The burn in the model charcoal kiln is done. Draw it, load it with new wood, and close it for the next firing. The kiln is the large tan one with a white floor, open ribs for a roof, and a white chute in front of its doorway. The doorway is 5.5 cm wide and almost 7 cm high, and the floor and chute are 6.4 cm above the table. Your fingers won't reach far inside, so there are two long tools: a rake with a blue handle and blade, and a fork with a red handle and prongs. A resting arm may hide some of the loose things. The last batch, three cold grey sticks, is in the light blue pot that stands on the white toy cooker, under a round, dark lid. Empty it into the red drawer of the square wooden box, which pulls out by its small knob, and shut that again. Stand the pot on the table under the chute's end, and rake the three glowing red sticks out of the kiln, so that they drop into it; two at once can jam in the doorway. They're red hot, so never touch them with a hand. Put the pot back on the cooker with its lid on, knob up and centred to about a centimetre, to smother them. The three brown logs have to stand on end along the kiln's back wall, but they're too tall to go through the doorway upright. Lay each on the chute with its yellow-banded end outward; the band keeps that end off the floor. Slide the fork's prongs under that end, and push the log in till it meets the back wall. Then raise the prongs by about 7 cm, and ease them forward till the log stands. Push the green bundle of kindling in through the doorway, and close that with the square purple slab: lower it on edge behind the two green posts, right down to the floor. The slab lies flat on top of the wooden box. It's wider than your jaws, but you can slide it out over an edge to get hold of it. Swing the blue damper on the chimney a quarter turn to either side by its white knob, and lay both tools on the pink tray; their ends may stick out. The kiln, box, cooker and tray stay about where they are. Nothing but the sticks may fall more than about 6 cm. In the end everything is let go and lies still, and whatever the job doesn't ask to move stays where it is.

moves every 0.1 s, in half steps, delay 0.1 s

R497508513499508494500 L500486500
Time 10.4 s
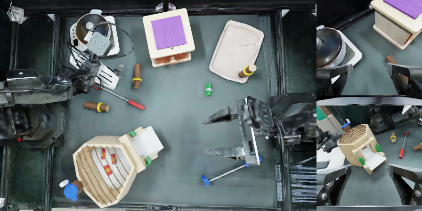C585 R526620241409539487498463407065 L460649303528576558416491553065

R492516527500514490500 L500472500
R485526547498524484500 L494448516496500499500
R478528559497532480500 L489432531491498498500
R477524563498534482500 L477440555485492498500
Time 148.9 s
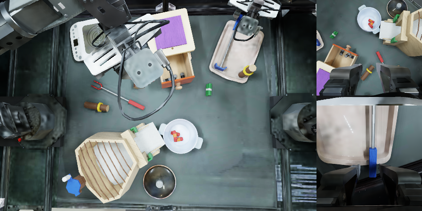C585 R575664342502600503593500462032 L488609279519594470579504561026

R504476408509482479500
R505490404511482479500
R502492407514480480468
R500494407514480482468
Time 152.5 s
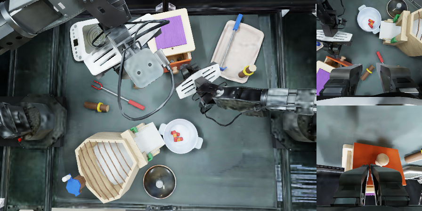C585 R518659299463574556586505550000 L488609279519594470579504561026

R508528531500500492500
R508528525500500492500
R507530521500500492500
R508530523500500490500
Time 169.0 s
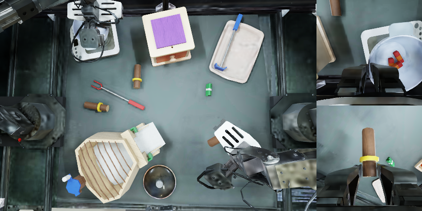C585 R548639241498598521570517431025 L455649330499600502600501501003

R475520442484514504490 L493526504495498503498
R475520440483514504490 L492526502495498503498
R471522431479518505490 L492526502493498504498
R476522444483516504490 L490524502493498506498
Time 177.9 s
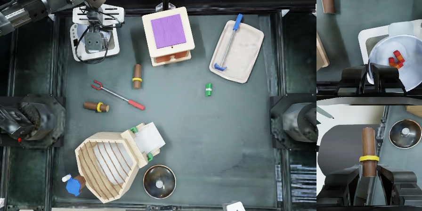C585 R534628177457585468518473405025 L454657331498600500600502501003

R534474487 L492522492
R521480495 L492520492
R510486500 L491520490497500505498
R500490502 L491520490497500505524
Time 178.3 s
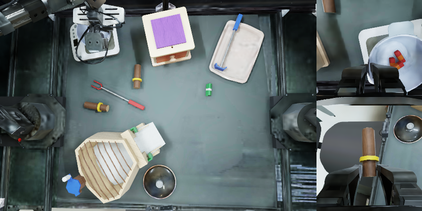C585 R540626174457585469518474405025 L455657331498600500600502501003

R497490505 L491520490497500505524
R499490504 L494516491497498505517
R499492502 L496510493
R497492503 L496508493
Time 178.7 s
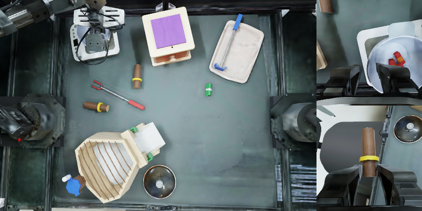C585 R540626174457585469518474405025 L454659331497600500600503501025

R497492503 L496506493
R497492503 L496506493
R497492503 L499480496500500500500
R497492503 L502454500501500498500
R499492502 L506428499
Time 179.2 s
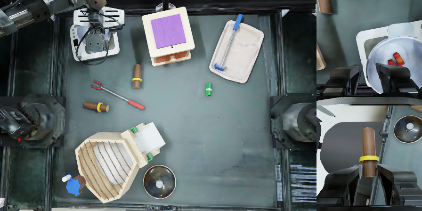C585 R540625174457585469518474405025 L453658330496600499600504502025

R499494502 L510410498
L529428474501490498527
L546450454502480500527
L558468442502480500515
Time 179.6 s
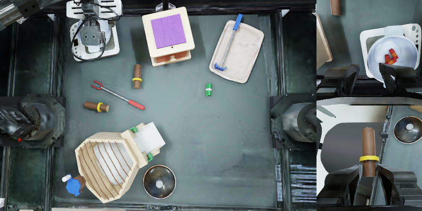C585 R540625174457584468518474405025 L455647329497600499600503507043

L563472437501480498500
L563476437501478498500
L563476437501476498500
L564478433501476498500
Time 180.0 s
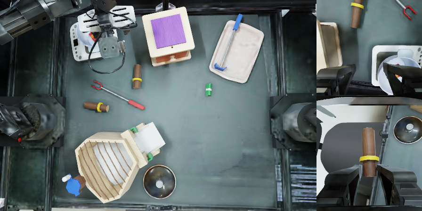C585 R540625174457584468518474405025 L465644319497600499597504522051

L563482431501474498500
L563484431502474500500
L544490452500486500500
L539492449500486500500
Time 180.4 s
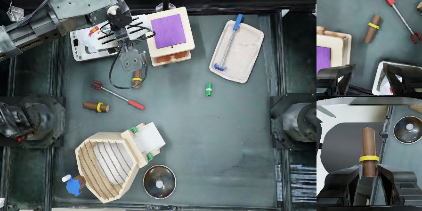C585 R540625174457584468518474405025 L475641308498600499593503538051

L539490441500478500500
L546486427502474500500
L537490441500486498500
L531490441500486498500
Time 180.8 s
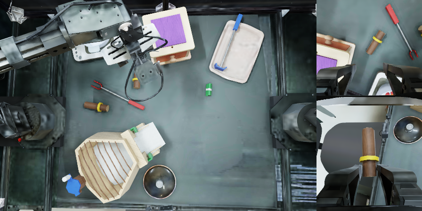C585 R540625174457584468518474405025 L481640299498600499587503550051

L528488438500480498500
L534484422502476500500
L527488436502486500500
L526488438500486498500
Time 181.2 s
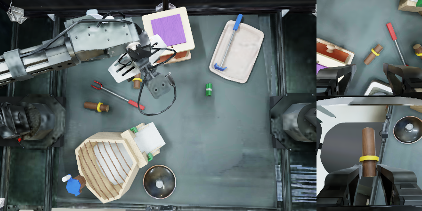C585 R540625174457584468518474405025 L485638289498600499579503561051

L525486434501480498500
L530482422501476498500
L523486437500486498500
L523488437500486500500
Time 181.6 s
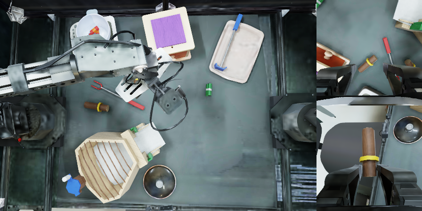C585 R540625174457584468518474405025 L490636277498600498571502571051

L523486435500480500500
L529482419501476498500
L521486435501486498500
L521488435500486498500
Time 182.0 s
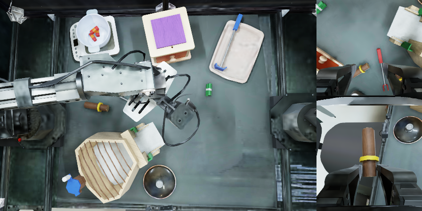C585 R540625174457584468518474405025 L492634268498600499561502579051

L524486432500480498500
L530482421501474498500
L522486437501486498500
L519488436501486498500
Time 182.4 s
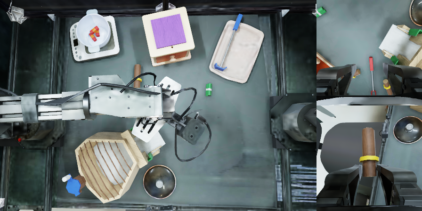C585 R540625174457584468518474405025 L496632257499600498550502587051

L523488433501480498500
L525486420502474500500
L519488436500486500500
L515496435500486498500
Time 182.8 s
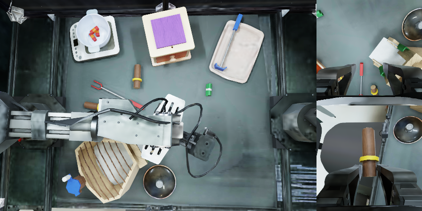C585 R540625174457584468518474405025 L499631246498600499538502592051

L516500430501478496500
L515504418501472498500
L509514411501474498500
L503526413501476498500
